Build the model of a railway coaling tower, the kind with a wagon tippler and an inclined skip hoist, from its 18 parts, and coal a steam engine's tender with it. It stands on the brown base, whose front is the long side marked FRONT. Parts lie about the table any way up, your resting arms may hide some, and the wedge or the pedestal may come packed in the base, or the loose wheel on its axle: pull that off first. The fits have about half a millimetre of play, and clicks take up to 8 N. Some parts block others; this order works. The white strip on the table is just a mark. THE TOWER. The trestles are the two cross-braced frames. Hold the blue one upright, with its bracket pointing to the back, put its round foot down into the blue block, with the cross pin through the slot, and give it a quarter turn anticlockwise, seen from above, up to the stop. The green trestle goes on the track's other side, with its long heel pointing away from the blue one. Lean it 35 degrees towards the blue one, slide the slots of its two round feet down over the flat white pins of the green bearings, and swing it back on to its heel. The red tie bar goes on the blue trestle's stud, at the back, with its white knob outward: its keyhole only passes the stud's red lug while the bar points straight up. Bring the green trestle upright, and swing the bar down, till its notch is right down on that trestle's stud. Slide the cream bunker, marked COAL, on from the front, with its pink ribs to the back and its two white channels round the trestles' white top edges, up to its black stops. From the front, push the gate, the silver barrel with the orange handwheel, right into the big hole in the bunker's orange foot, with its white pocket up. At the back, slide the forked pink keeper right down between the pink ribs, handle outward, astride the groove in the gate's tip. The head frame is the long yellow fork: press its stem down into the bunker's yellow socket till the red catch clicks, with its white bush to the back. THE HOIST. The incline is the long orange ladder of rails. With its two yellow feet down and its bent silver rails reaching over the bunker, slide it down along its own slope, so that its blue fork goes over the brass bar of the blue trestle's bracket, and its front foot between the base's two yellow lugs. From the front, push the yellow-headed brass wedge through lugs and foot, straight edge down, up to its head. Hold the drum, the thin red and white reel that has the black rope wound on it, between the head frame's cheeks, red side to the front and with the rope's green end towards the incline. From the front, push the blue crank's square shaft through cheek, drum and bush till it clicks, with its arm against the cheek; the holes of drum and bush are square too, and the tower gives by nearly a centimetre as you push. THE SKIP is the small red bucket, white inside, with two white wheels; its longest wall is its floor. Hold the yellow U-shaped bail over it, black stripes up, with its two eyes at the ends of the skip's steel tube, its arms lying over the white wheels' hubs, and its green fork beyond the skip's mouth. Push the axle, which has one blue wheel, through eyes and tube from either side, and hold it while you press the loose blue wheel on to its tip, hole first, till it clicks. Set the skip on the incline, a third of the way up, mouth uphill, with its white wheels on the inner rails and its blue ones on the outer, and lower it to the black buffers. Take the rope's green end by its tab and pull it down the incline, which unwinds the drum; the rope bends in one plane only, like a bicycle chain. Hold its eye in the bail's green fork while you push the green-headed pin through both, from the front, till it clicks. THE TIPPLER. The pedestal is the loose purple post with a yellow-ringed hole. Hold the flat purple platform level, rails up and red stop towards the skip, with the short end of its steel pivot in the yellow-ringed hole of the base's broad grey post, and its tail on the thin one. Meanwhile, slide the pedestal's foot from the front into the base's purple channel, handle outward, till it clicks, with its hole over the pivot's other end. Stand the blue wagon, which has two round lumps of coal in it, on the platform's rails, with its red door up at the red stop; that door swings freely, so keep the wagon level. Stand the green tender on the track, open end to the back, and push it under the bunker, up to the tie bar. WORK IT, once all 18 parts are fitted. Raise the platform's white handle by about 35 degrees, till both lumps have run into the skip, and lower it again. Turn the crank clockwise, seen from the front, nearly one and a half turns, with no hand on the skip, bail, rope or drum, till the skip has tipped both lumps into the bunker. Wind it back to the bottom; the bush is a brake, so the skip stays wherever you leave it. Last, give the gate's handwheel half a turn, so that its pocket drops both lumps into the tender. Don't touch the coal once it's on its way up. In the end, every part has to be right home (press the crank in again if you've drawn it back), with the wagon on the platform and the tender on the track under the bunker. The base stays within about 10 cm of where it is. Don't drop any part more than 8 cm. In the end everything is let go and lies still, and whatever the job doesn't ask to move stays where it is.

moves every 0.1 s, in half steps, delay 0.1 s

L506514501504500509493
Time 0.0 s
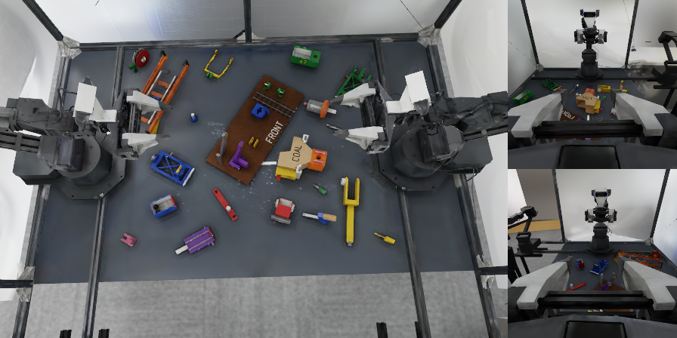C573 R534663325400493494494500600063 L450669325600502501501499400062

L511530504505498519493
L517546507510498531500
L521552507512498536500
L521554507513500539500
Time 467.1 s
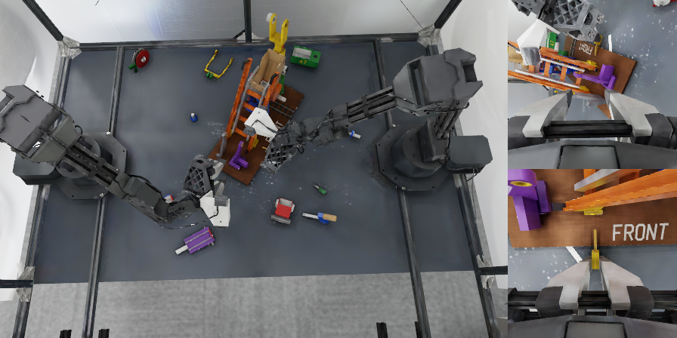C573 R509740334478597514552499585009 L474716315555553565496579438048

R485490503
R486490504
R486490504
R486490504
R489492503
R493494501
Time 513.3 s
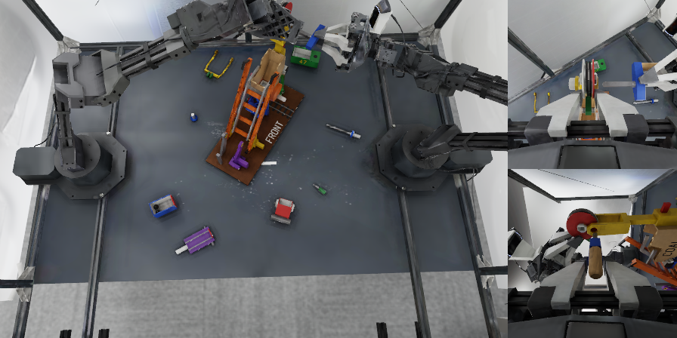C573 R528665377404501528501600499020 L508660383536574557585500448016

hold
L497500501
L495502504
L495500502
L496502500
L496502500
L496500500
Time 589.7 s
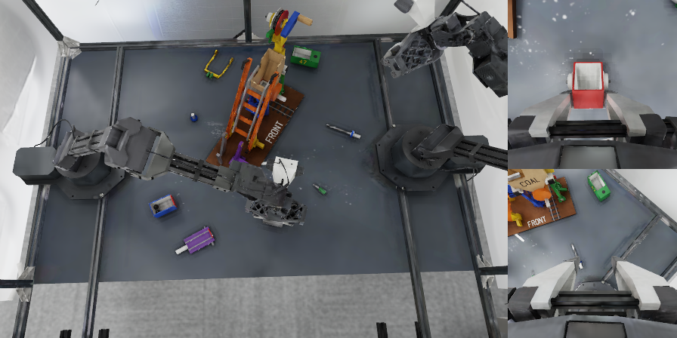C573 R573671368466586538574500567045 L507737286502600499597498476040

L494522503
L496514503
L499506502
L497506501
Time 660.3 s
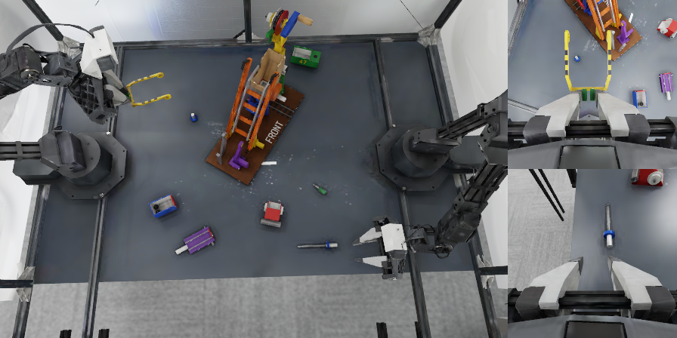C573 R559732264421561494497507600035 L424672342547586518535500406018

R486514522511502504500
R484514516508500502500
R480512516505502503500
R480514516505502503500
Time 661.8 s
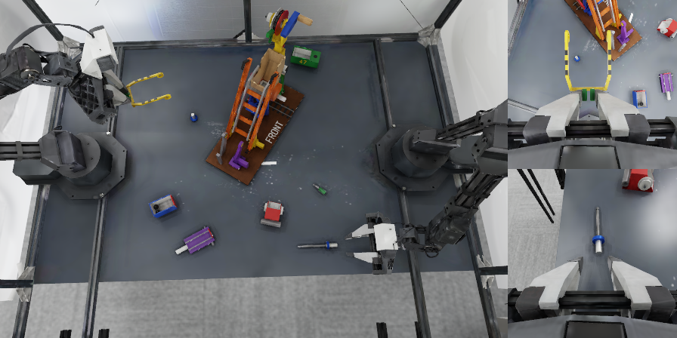C573 R555735267419559498498501600035 L424672342547586518535500406018

hold
hold
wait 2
R490506501
R482512504500498500500
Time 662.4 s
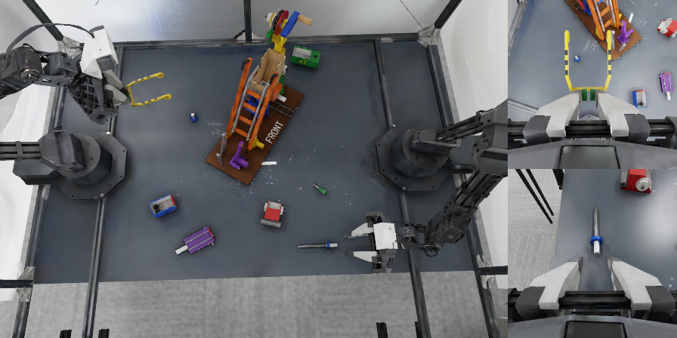C573 R555736268419559498498501600035 L424672342547586518535500406018

R473518503
R472520501
R476518498
R480512498500498500500
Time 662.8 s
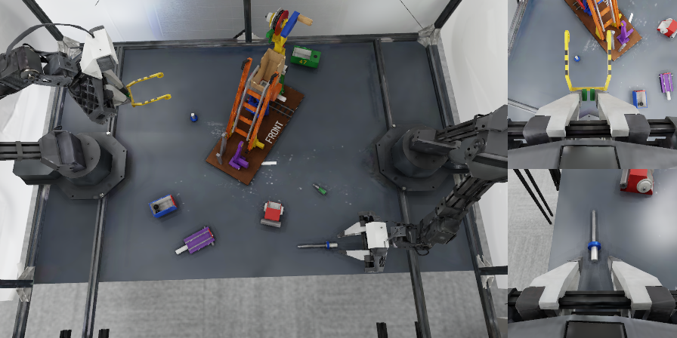C573 R550739269419559498498500600035 L424672342547586518535500406018

R485510494
R486510492
R486510492
R490504490
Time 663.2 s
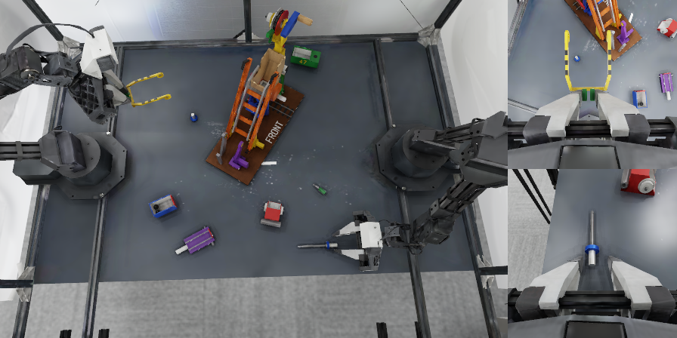C573 R548741269419559498497499600035 L424672342547586518535500406018

R490504490
R490504490
R490502490
R493500492
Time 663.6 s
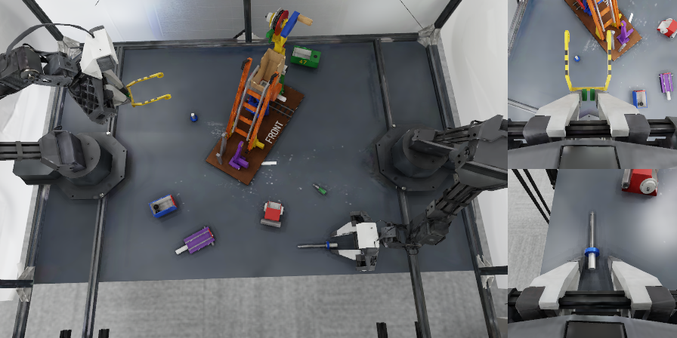C573 R546742269419559498497499600035 L424672342547586518535500406018

R496498491
R498498492
R498500492
R498500492
R498498492
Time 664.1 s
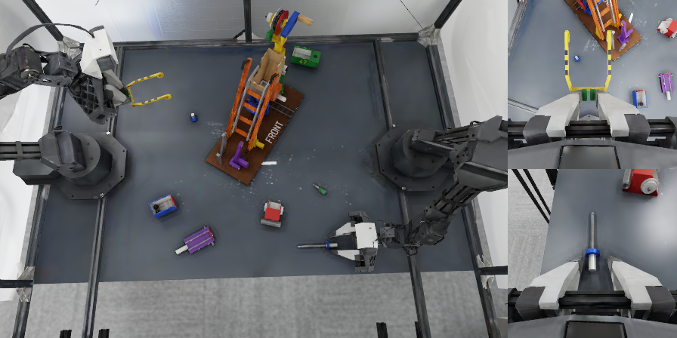C573 R546742269419559497496500600035 L424672342547586518535500406018

R498498495
hold
hold
hold
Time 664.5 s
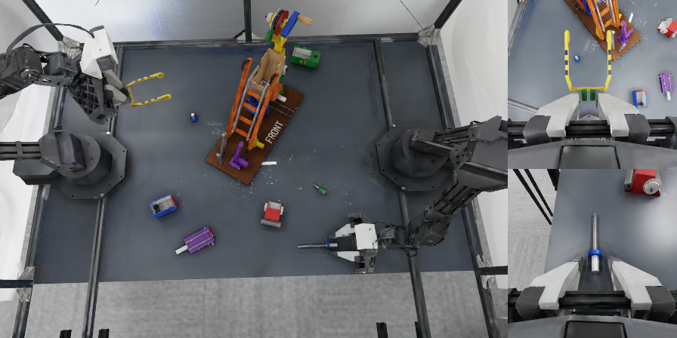C573 R546742268419559497497500600035 L424672342547586518535500406018

hold
R501500503500500500465
R499500502500500500465
R502500501500500500479
R502500501500500500492
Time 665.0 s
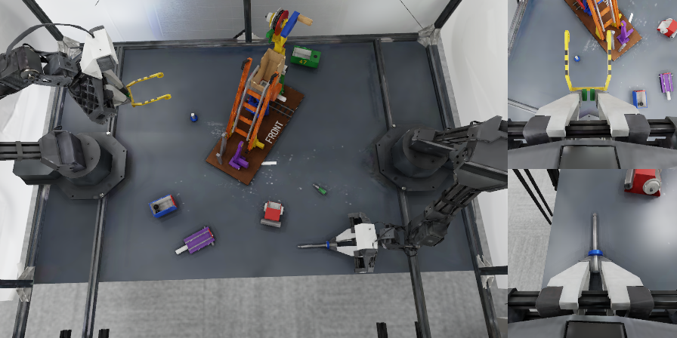C573 R546742268419559497497500600009 L424672342547586518535500406018

R500500500500500500492
R502500501500500500492
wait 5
R500482500
R500464500
R491452504500508504492
R481450510499516506492
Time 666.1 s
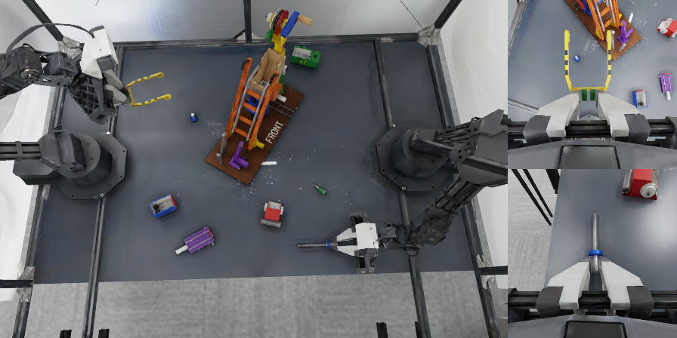C573 R546738269419559499499500600009 L424672342547586518535500406018

R472466514499526511492
R463480516498532515492
R465500522501532514492
R470510520502530513492
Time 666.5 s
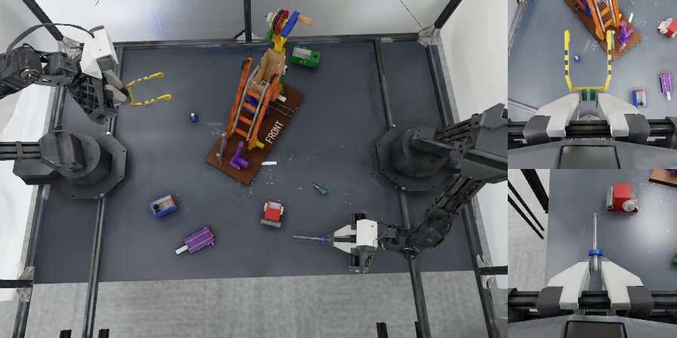C573 R541734272416553513515500599009 L424672342547586518535500406018

R478510515501522510492
R486514508502512505492
R492516502
R495516497
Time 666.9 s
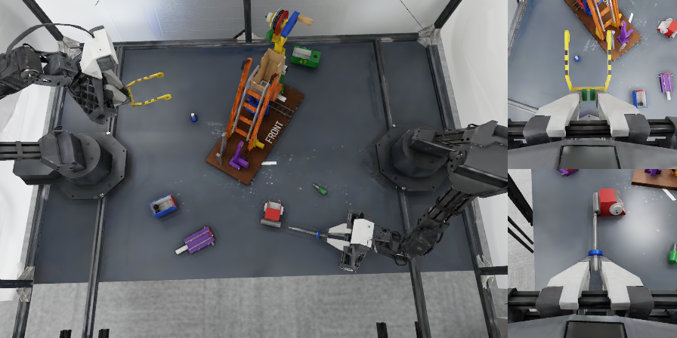C573 R539737274416549521525500597009 L424672342547586518535500406018

R495516497
R495516497
R495516497
R495512497
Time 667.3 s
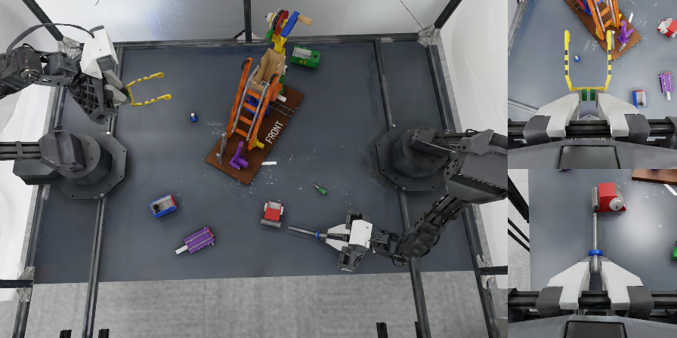C573 R539740274416549522525500597009 L424672342547586518535500406018

R495506497
R495502497
R497500498
R497500498
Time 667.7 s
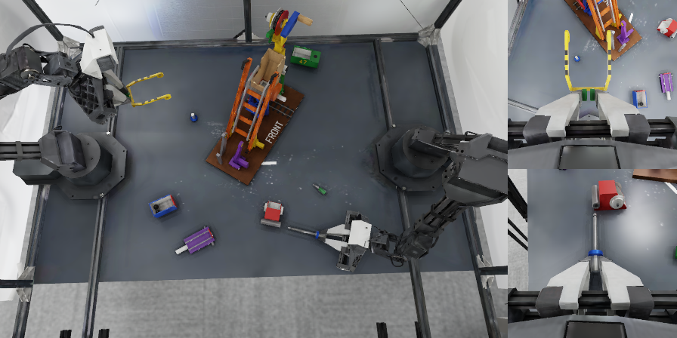C573 R538740274416549522525500597009 L424672342547586518535500406018

R497500498
R497500498
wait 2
L514496499500508504490
L527490497501518507490
L550482493503530511490
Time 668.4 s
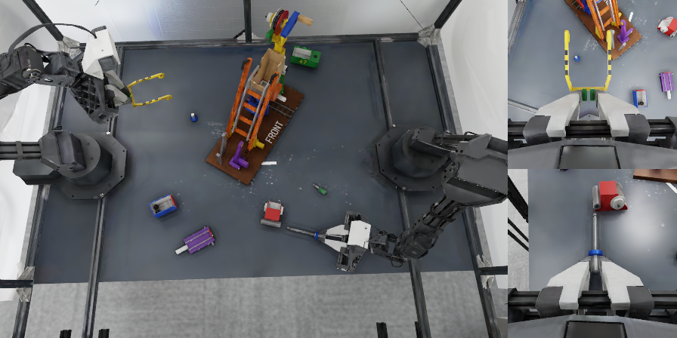C573 R538740274415549521525500597009 L425672342545588516531501405018

L563478489503538511490
L571480487503544511490
L571482487501544510490
L574484486501542510490
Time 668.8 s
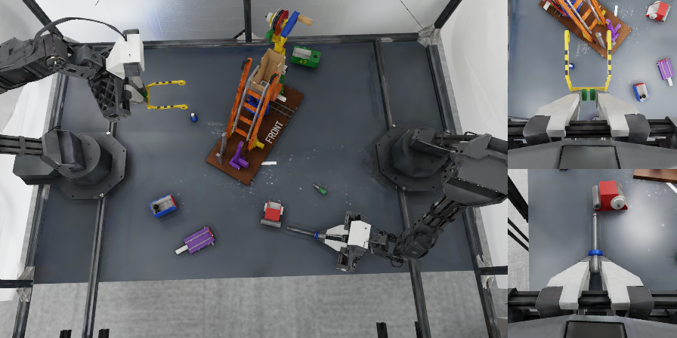C573 R538740274415549521525500597009 L437670341540591506506505400018

L576486483501542507490
L577490481501544507490
L577494481501544507490
L576498478499544506490
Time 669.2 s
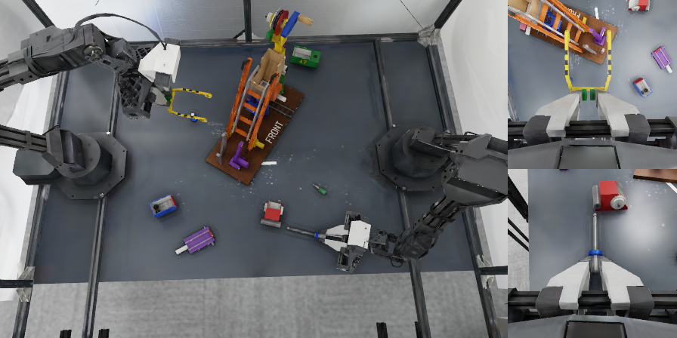C573 R538740274415549521525500597009 L450670339534594497479504402018

L577500477498544503490
L578506475498544503490
L577508472499544502490
L574512470497544501490
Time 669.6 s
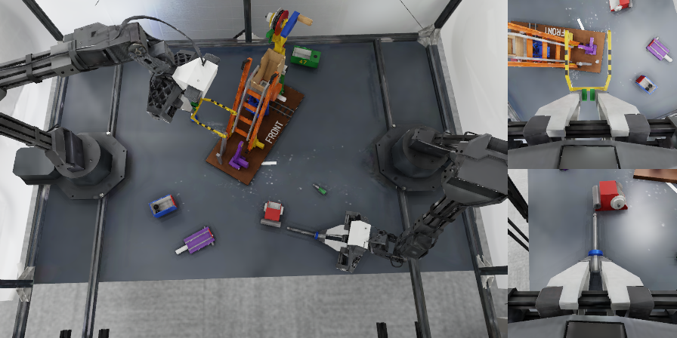C573 R538740274415549521525500597009 L464674336527595488453502412018

L574512470496544500490
L547502478497528498490
L546506475497528498490
L554512473497536498490
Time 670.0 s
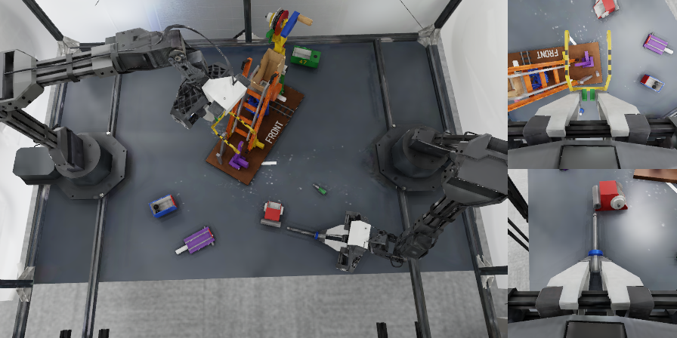C573 R538740274415549521525500597009 L475678332521596481435499424018

L544508474497528498490
L543508472495528497490
L550514468494534494490
L540510474496528495490
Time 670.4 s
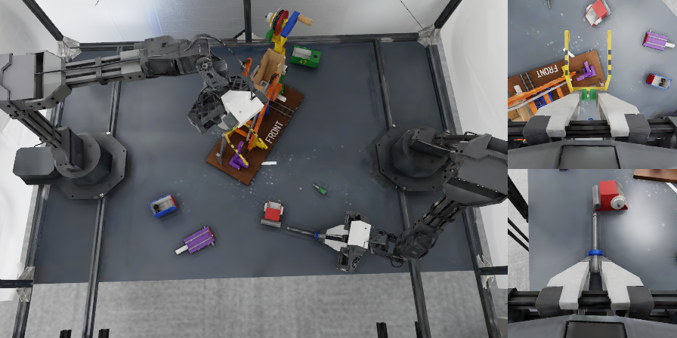C573 R538740274415549521525500597009 L484685329516596475422496438018

L540512470496530495490
L546516466494534494490
L537510470493528496490
L536514468491528495490
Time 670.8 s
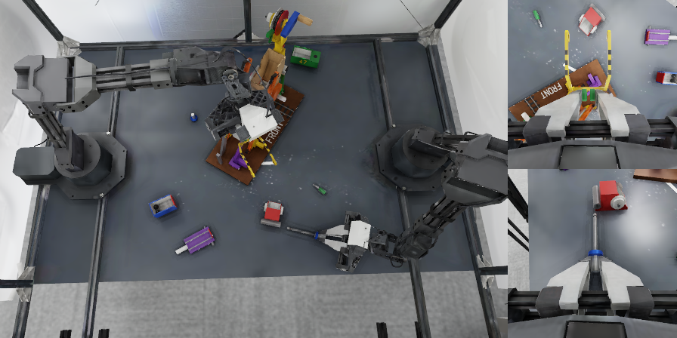C573 R538740274415549521525500597009 L491692324510595470412494453018

L542520466492532493490
L536516468492528493490
L534516464492530493490
L538520461491532492490
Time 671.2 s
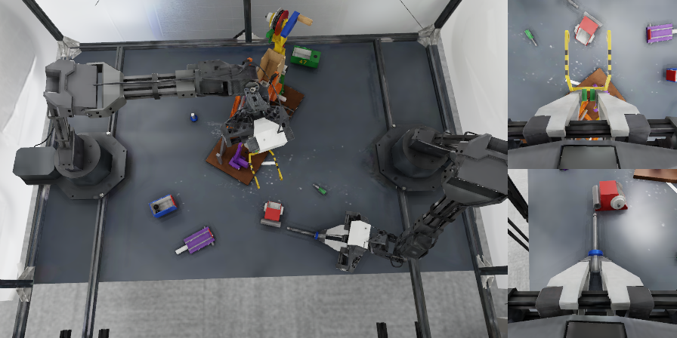C573 R538740274415549521525500597009 L497700320504594465405493470018

L531516465492528493490
L529520464491528492490
L531526460489532491490
L528520463491528492490
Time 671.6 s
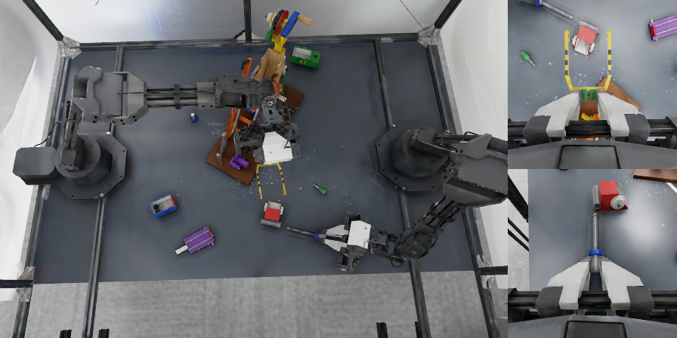C573 R538740274415549521525500597009 L503710315498592461401493488018

L526522462489528491490
L526526457489532491490
L523522463489528491490
L520520461489528491490
